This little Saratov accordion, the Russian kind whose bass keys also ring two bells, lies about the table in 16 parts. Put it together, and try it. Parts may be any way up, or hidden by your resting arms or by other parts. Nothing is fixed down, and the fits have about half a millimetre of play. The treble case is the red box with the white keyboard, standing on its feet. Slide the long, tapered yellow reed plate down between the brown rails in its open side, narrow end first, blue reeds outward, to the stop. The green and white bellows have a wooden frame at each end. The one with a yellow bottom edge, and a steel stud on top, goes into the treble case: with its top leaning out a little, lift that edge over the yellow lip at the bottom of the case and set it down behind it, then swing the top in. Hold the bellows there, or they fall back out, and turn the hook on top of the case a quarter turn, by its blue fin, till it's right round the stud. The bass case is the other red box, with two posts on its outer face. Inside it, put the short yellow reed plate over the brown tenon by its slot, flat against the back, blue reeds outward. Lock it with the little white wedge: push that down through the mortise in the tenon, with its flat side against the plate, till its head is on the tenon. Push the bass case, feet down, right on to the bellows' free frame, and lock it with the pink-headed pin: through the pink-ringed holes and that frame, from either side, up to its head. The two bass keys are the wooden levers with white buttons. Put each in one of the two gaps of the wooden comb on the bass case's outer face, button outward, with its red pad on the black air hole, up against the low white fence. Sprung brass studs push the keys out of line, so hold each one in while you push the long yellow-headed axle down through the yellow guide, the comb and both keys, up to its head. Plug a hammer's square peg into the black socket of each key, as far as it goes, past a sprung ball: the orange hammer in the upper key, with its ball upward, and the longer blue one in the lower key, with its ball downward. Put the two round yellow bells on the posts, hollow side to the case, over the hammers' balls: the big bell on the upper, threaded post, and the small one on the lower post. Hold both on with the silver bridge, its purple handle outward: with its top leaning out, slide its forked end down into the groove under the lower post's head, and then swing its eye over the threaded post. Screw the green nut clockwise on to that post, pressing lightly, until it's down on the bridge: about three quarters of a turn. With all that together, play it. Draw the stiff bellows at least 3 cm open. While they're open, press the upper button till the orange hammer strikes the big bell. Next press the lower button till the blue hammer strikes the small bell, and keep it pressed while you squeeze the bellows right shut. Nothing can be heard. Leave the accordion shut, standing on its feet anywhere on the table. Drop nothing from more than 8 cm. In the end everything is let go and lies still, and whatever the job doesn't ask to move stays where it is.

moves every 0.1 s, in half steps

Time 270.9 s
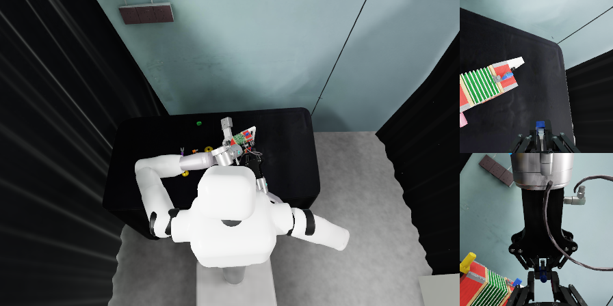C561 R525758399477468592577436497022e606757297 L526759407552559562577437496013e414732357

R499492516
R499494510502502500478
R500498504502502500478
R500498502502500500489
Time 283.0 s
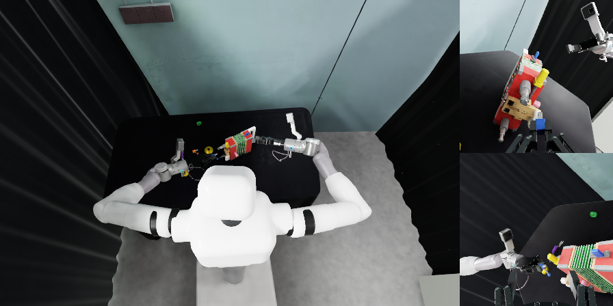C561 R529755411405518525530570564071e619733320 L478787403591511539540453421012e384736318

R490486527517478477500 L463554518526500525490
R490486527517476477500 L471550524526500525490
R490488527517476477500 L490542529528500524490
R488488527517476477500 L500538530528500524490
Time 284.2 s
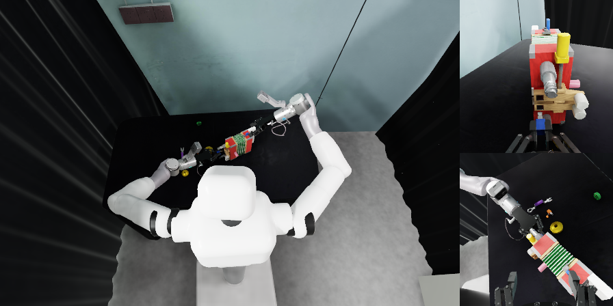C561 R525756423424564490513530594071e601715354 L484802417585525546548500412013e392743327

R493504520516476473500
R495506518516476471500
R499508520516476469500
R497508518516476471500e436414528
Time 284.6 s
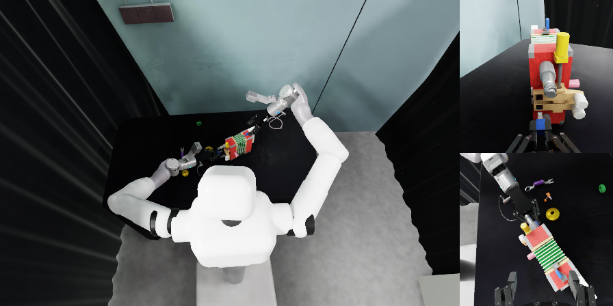C561 R523758426439578486500518598071e591698361 L484802416585525546548500412013e392743327

R501510518516476471500
R501514518516474471500
R497514516516474471500
R499516514516476471500
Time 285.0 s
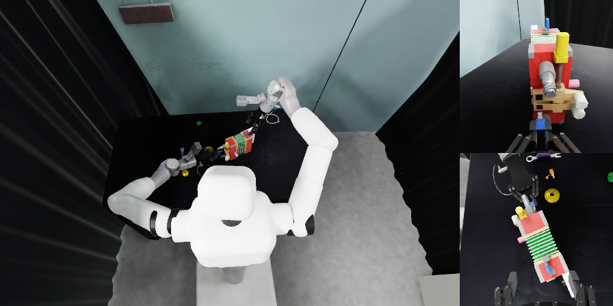C561 R524761429459590486485509599071e579688365 L484802416585525546548500412013e392743327

R497516512514476473500
R497518510514476473500
R497520510516474473500
R496522508517474475500
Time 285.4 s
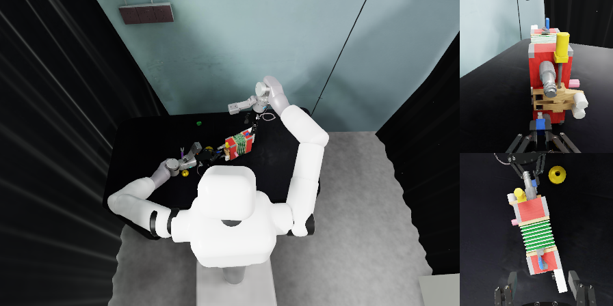C561 R524765431477597490471503596071e572686366 L484802416585525546548500412013e392743327

R496524504515474475500
R496524502515476475500
R496516502509484483500
R496512500504492492500
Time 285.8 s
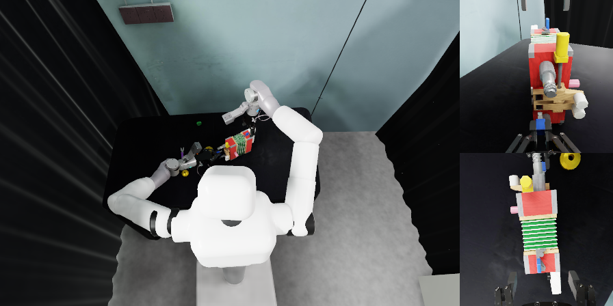C561 R523770432493600497456500590071e566684367 L484802416585525546548500412013e392743327

R500514502504494494500
R500516500504494494500
R500518498502494494500
R500516500502496496500
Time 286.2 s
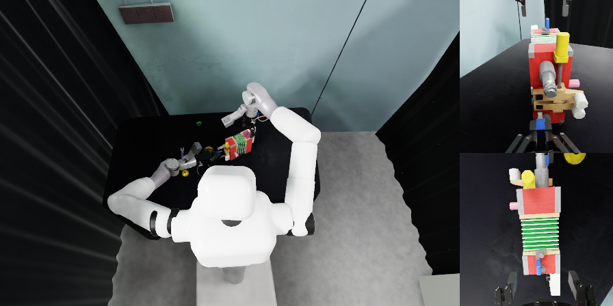C561 R524773432497600499453500588071e565684367 L484802416585525546548500412013e392743327

R498518500504496496500
R498514500504496496500
R498508498
hold
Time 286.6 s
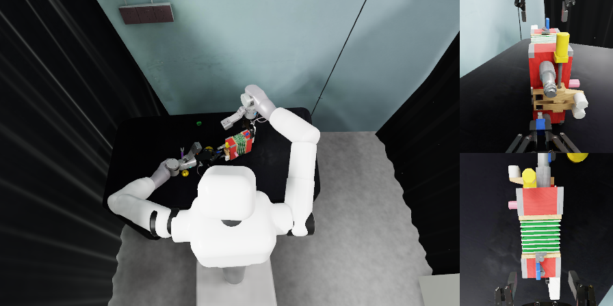C561 R523775432499600500452499587071e564684367 L484802416585525546548500412013e392743327

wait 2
R500512498
R500520498
R502522498
R502518500
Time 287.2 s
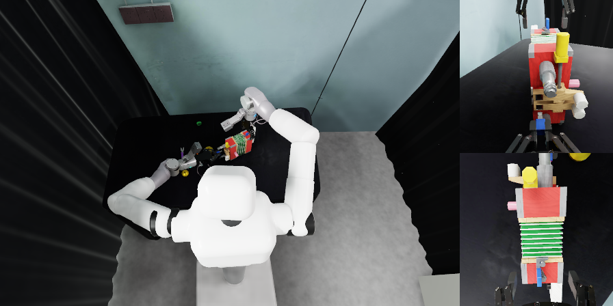C561 R523778432499600500451499587071e564685368 L484802416585525546548500412013e392743327

R500516500
R500514500
R500514500
R500514502
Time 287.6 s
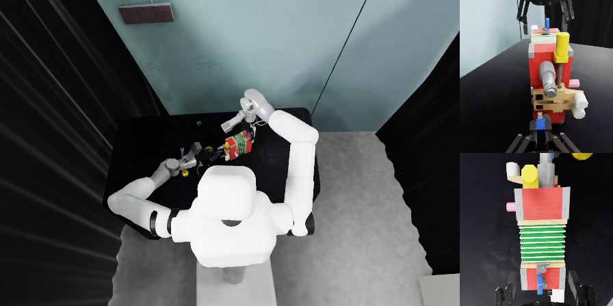C561 R523781432499600500451499587071e564687368 L484802416585525546548500412013e392743327

R500508502500500500460
R500502502500500500460
R500498502500500500460
R500498502500500500460
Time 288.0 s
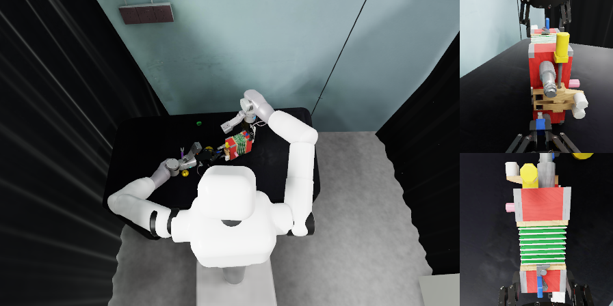C561 R523782432499600500452500587060e564688368 L484802416585525546548500412013e392743327

R500498502500500500460
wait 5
L502498502498500502490
L504498502
L504496504
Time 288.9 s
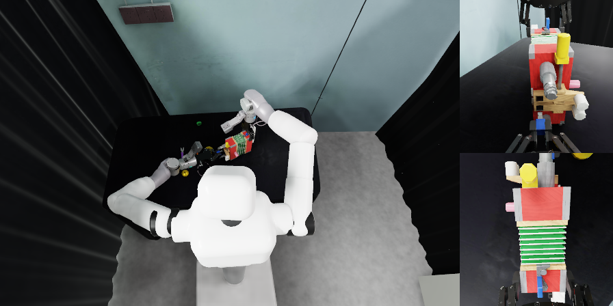C561 R523782432499600500452500587060e563688368 L485802417585526546548500412013e392743328

L506500504
L510500505
L510500505
L508500504
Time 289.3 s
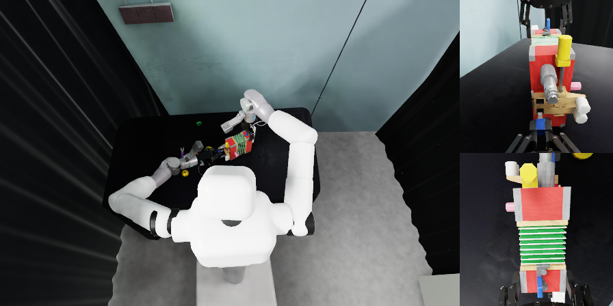C561 R524782432500600500452500587060e563688368 L486801417585526546548500412013e393743328

L508500504
L510500505
L512500507
L514500507
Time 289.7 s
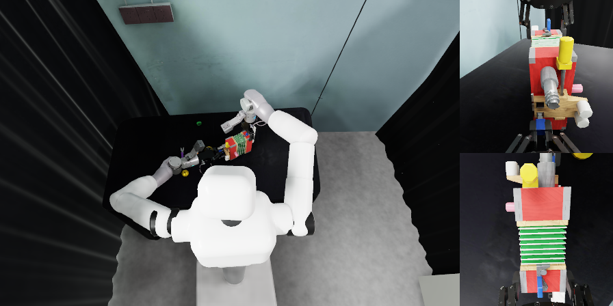C561 R524782432500600500452500587060e563688368 L488802419585527546548500412013e394743329

L512500505
L510500505
L510500505
L510500505
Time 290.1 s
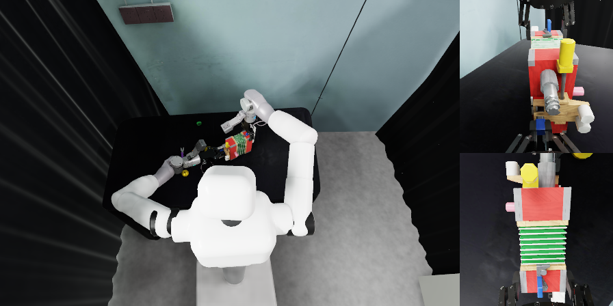C561 R524782432500600500452500588060e563688368 L489802419585527546548500412013e395744330

L510500505
L508500504
L504500502
hold
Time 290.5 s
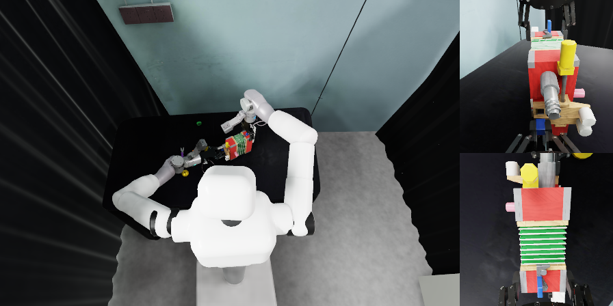C561 R524782432500600500452500588060e563688368 L490802420585526546548500412013e395744331

hold
L502500500500500502514
hold
hold
L500500498500500500492
